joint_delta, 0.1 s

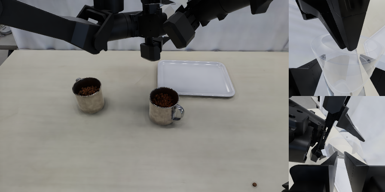R joints 22 84 73 -27 -13 -29, 382 -105 255, 62 51 -59, 75 -61 26, 13. L joints -37 113 77 30 23 74, 428 -101 241, 50 -86 -11, -32 -7 -94, 69. Camera -82 -20 465, 70 -2 -71, -2 -100 1

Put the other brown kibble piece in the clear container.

R482445504437486486499 L500500500500500500481
